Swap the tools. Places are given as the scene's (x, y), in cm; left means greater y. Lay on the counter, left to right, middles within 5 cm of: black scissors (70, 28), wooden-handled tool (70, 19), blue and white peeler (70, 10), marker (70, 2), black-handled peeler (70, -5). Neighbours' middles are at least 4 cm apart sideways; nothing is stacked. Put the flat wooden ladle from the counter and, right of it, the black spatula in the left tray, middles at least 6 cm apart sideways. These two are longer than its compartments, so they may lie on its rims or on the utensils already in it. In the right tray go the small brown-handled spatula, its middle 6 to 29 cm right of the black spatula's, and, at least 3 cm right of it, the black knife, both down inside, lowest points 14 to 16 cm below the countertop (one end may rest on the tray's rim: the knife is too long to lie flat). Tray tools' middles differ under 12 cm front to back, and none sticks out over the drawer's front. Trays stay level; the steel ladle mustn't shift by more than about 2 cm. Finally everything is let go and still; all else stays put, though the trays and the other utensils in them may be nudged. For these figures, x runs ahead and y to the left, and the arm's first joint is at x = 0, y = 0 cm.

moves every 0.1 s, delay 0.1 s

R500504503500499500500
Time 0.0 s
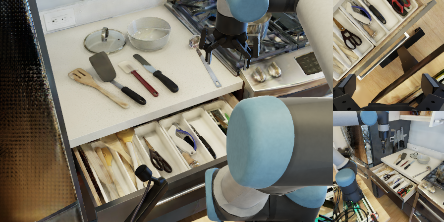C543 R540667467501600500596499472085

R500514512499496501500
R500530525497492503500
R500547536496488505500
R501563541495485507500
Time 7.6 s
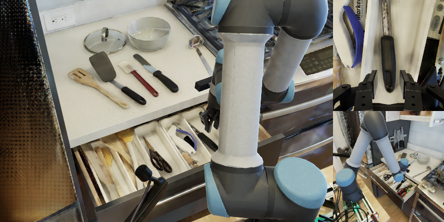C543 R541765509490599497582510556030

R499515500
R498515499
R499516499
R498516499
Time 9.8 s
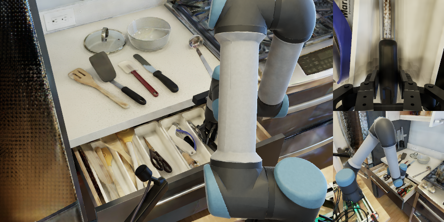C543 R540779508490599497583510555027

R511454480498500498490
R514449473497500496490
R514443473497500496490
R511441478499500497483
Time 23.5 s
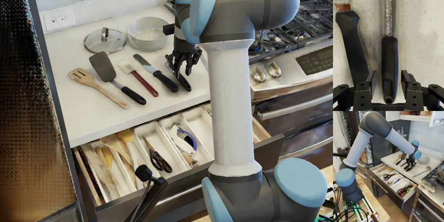C543 R516734548497600497590504544034

R500492502
R500498502
R500499502
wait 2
R485499501500498500500
R446498500500492499500
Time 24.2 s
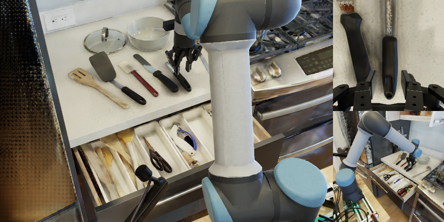C543 R515732549497600498590504544034

R395497494501484498500
R356498481502478498500
R400500482501485499500
R402501472501485499500
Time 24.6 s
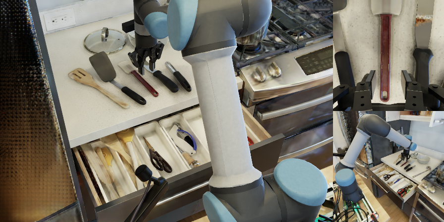C543 R473730544498600499578502563034

R407501465501486498500
R404502462501485498500
R457504480500494499500
R491504495
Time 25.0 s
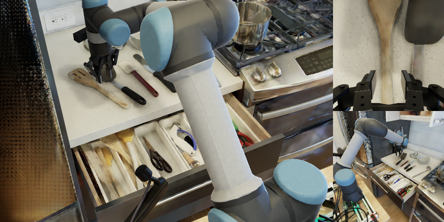C543 R446730534500600500568500573034

R501504500
R501503500
R501503500
R501503500
R501502500
R501502500
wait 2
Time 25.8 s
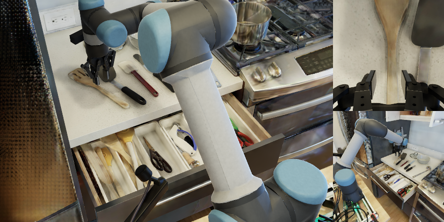C543 R446730534500600500568500573034

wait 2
R500505502
R500510504
R499514505
R499513505
R499513505
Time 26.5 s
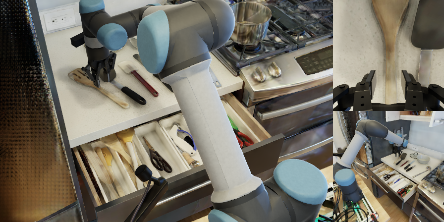C543 R446735535500600500568500573034

R499513505
R499513504
R499513503
R499513502
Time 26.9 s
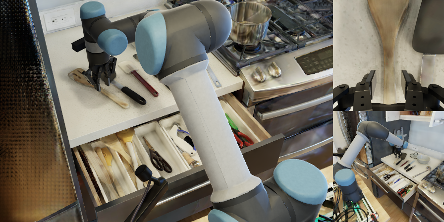C543 R446740536500600500568500573034

R499514501
R500509500
R500504500
hold
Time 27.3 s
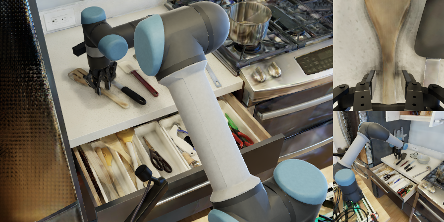C543 R446744536500600500568500573034

hold
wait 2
R500499500500500500466
R500497500500500500466
R500498500500500500467
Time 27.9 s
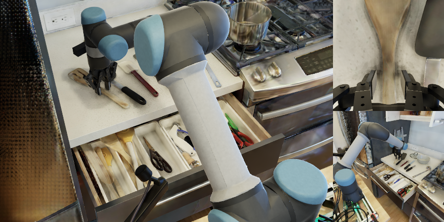C543 R446744536500600500568500573018

R499498501500500500482
R498489497500500500482
R497481494500500500482
R497472487
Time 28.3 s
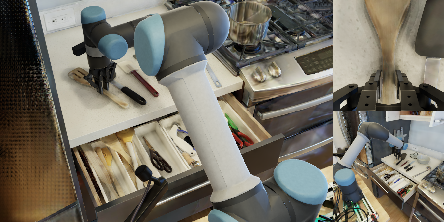C543 R445741535500600499568500573018

R498469483
R499471482
R499476485
R499486491
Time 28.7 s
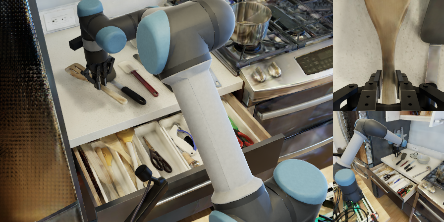C543 R445733529500600500568500573018

R499492495
R499496498
R499496499
R499496499
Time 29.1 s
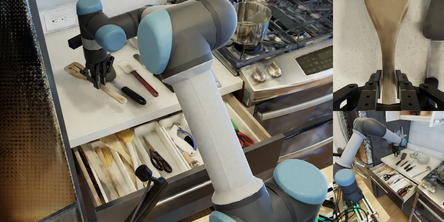C543 R445731528500600500568500573018

R499497499
hold
hold
hold
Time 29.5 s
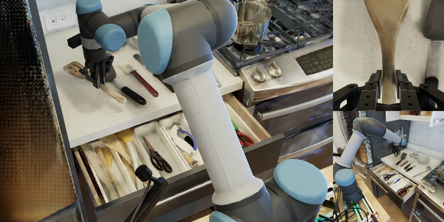C543 R445731528500600500568500573018

hold
R500500495500501500490
R500501480499503500490
R501501458498506499490
R503501437498508499490
R506502420497510499490
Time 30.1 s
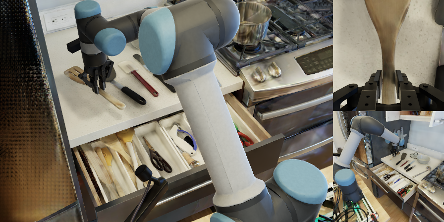C543 R446731515501600498573501568018

R512503408497512499490
R518505400496513498490
R525506398497513498490
R529507401497513498490
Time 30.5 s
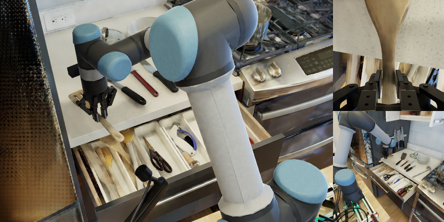C543 R452733480503600493583501556018

R532507410498512498490
R531508423498510498490
R526507441498507498490
R516505463499505499490
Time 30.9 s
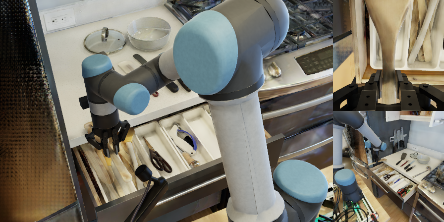C543 R464736450505599490589500545018

R506502485
R501500497
hold
hold
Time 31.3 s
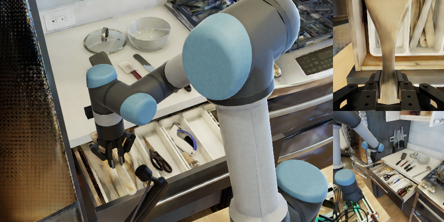C543 R466736446505599489590500543018

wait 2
R499506501499500500490
R499512501
R499516501498500499490
R499516501
R499516502497500499490
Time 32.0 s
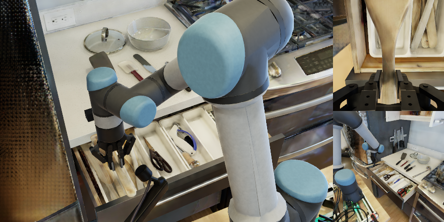C543 R465740446506599488590500543018

R499516502
R499516502498500499490
R499516501498500499490
R499516501
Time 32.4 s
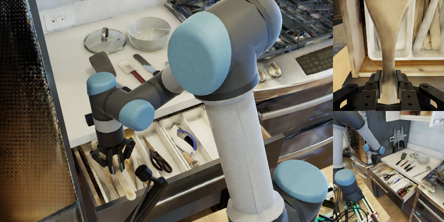C543 R465746446507599485590500543018

R499516502498500499490
R498516504
R498516505
R497514507499500500490
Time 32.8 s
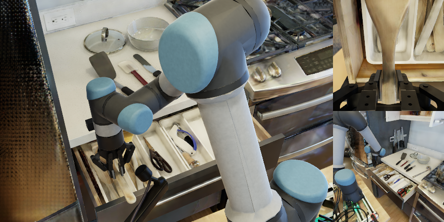C543 R465751447508598484590500543018

R496512510
R494509512
R493507513
R493505514
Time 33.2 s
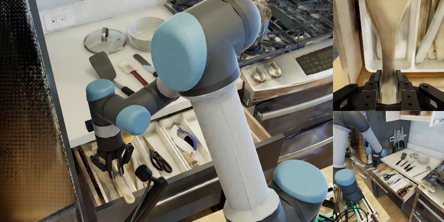C543 R463754451508598483590500543018

R493504515
R494504515501500500490
R494504514
R494504514
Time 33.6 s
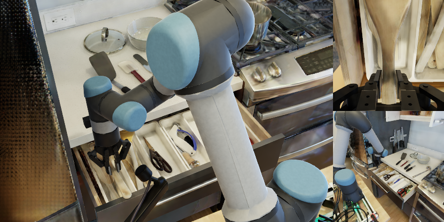C543 R461755456507598484590500543018

R494504514
R494504515501500500490
R494504515
R494504515
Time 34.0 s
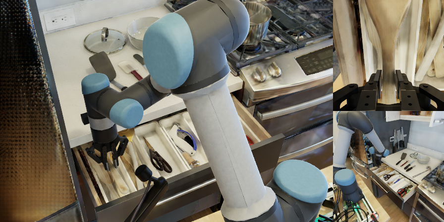C543 R458756461507599485590500543018

R494504514501500500490
R494505514502500500490
R494507514503500500490
R495509513504500501490
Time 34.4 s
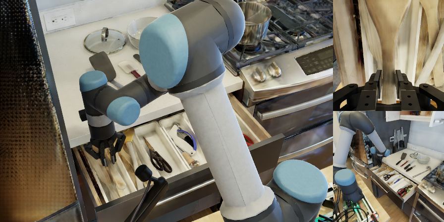C543 R456757465507599487590499543018

R496511512505499501490
R496512510507498501490
R497514509508498500490
R498515506509498501490
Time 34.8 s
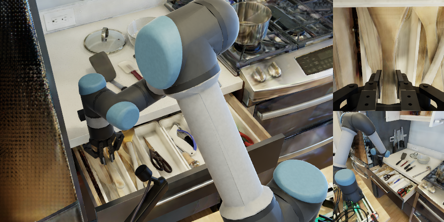C543 R454761469505600495589497545018

R499517505509498501490
R499518503510497501490
R499518502510497501490
R500517501509497502490
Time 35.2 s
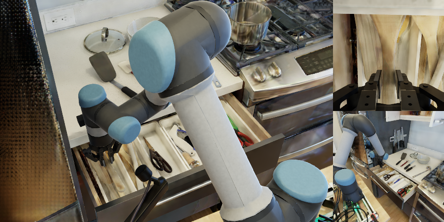C543 R453766471503600508588493547018

R501517500508497502490
R502517500507496502490
R502517499507496502490
R502512499504497502490
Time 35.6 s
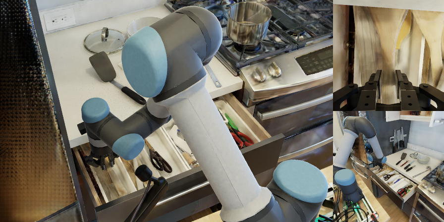C543 R453771472499598518586492550018

R501507498
R501503498
R501503498
R501503499500500499514
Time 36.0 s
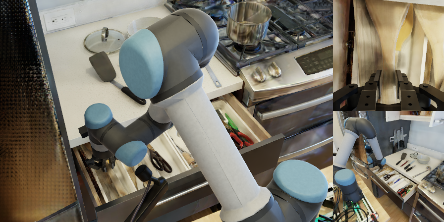C543 R454773472498598520586492551018

R501502499500500499512
R500501500500500500512
R500500500500500500505
hold
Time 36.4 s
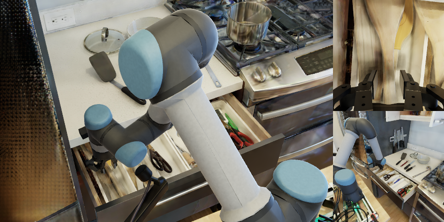C543 R454773472498598520586491551030

hold
hold
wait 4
R500486500
R500473500
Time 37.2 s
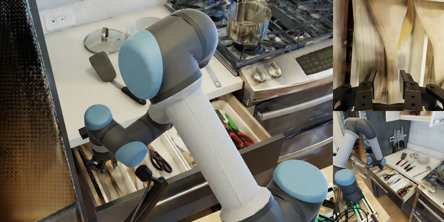C543 R454772471499598519586491551030

R499465500500500500489
R499468500500500500489
R500480500500500500490
R500491500
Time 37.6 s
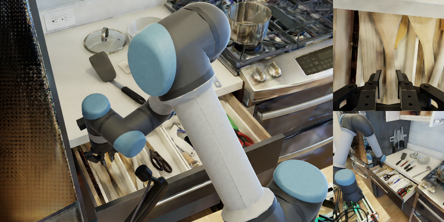C543 R454761472499598519586491551019

hold
hold
R507500502498500501500
R523504508493501502500
R545507514486501504500
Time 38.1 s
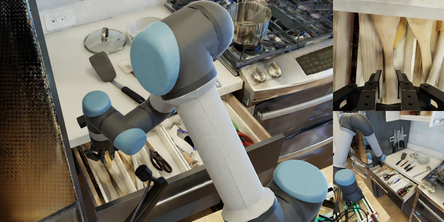C543 R456762472498599516586493551019

R562508516480502508500
R570504514477503513500
R569499510478505518500
R562493507481506521500
